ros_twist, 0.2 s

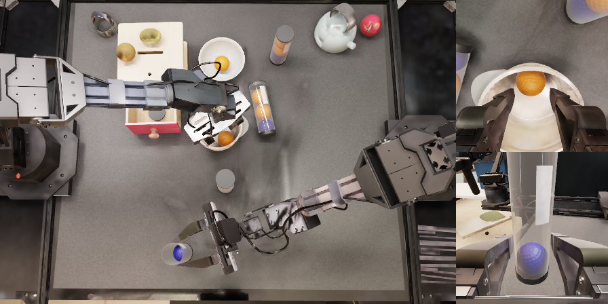R -219 109 100, -35 93 -7, 94 35 -7, 41. L 59 24 34, -4 -2 -100, -57 82 1, 45. Camera -155 9 943, 18 0 -98, 0 -100 0

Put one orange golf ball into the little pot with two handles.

right_twist: {linear: {x: -0.014, y: 0.054, z: -0.121}, angular: {x: 0.05, y: -0.15, z: 0.01}}
right_gripper: {position: 0.000}
left_twist: {linear: {x: -0.001, y: 0.001, z: 0.043}, angular: {x: 0.01, y: 0.00, z: 0.00}}
left_gripper: {position: 0.045}
